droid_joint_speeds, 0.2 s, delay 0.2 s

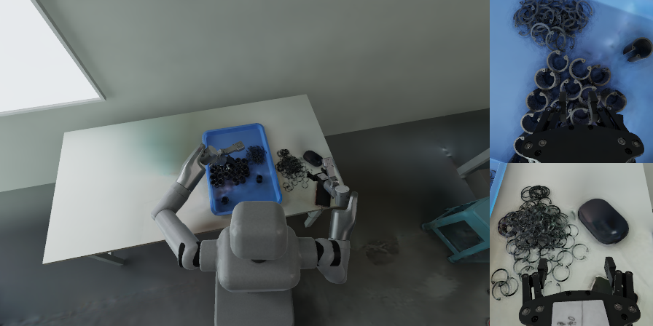R joints -8 23 20 -115 4 54 37, 459 -333 111, 78 21 -59, 25 -97 -1, 70. L joints -51 35 52 -84 -20 55 -48, 521 87 95, 27 -50 -82, -87 -49 1, 26. Camera -148 35 1336, 48 0 -88, -1 -100 -1

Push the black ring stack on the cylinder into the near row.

[0.00, 0.00, 0.00, 0.00, 0.00, 0.00, 0.00, 0.00, -0.41, -0.33, 0.49, 0.41, 0.22, -0.41, -0.50, 0.63]
